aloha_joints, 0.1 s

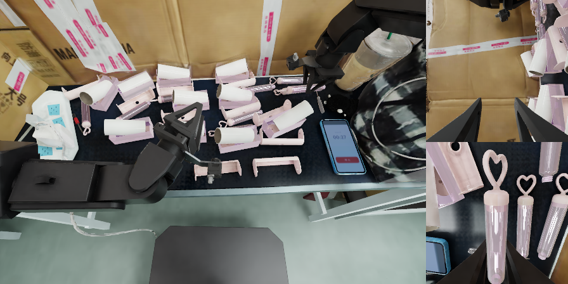R joints -81 30 104 -51 -43 68 31, 640 -253 63, -4 8 -100, 99 12 -3, 20. L joints 42 -44 -97 120 -55 15 -58, 459 61 167, 88 -48 6, 6 -1 -100, 40. Torso joints 77. Base. Camera 217 24 484, 48 1 -88, 2 -100 0
[0.737, -0.765, -1.698, 2.100, -0.964, 0.261, -1.014, 0.40, -1.413, 0.530, 1.811, -0.882, -0.758, 1.193, 0.538, 0.20, 0.077, 0.000, 0.000, 0.000]

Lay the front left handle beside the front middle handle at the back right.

[0.733, -0.765, -1.698, 2.100, -0.964, 0.261, -1.014, 0.40, -1.405, 0.523, 1.809, -0.873, -0.753, 1.192, 0.531, 0.00, 0.077, 0.000, 0.000, 0.000]
